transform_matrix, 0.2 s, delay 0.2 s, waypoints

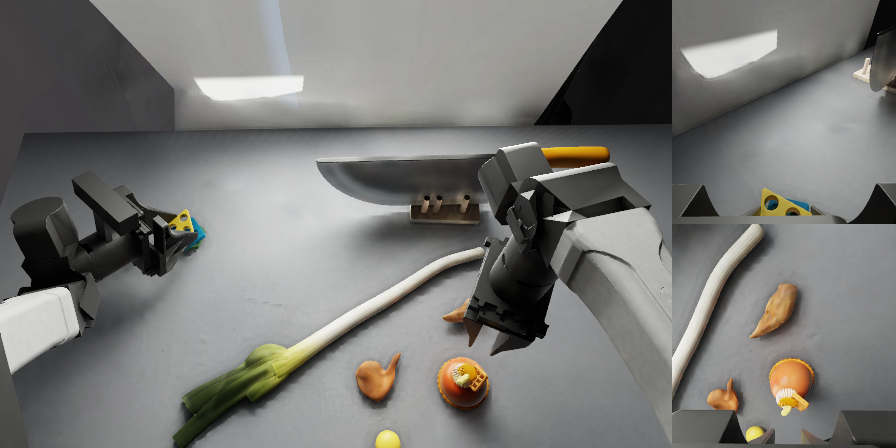R 331 -131 124, 0 0 -100, -37 -93 0, 23. L 510 281 36, 75 -59 -30, -62 -79 0, 41. Camera 142 32 736, 49 2 -87, 5 -100 0
right matrix: 0.929 -0.369 -0.003 0.331 -0.369 -0.929 0.002 -0.131 -0.004 -0.001 -1.000 0.124; gripper: 0.023
left matrix: 0.237 -0.619 0.749 0.510 -0.190 -0.785 -0.590 0.281 0.953 -0.002 -0.303 0.036; gripper: 0.041

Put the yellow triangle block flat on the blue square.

right matrix: 0.929 -0.369 -0.001 0.331 -0.369 -0.929 0.003 -0.130 -0.002 -0.002 -1.000 0.123
left matrix: 0.245 -0.623 0.743 0.508 -0.196 -0.782 -0.592 0.281 0.950 -0.001 -0.313 0.034; gripper: 0.063
